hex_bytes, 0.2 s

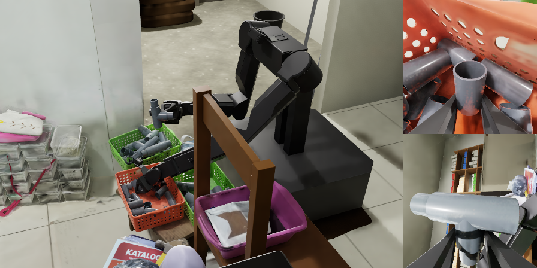R -154 989 1581, -28 -36 -89, 6 92 -39, 36. L -260 1257 1421, -61 77 19, 53 22 82, 29. Camera 1279, 0 56 83, 100 0 0

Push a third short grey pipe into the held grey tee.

800800800800800800FE983E7F570F7AA85A80CFFF
